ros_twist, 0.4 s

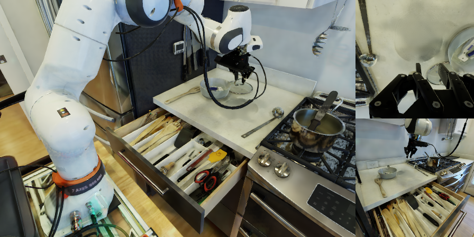R 780 -3 192, 36 6 -93, -3 100 5, 37. Camera -50 -505 637, 52 62 -59, 75 -66 -2

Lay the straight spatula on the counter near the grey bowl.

twist: {linear: {x: -0.025, y: -0.293, z: 0.023}, angular: {x: 0.01, y: -0.01, z: 0.01}}
gripper: {position: 0.037}
